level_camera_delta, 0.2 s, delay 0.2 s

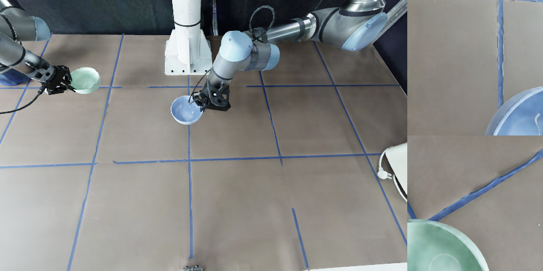R -534 606 484, 12 97 22, -45 25 -86, 3. L 25 600 398, -26 97 -1, -97 -26 -4, 3. Camera 706, 4 91 41, 100 -5 0

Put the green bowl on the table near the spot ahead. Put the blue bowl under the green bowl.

R500500500500500500497 L502525500500500499497
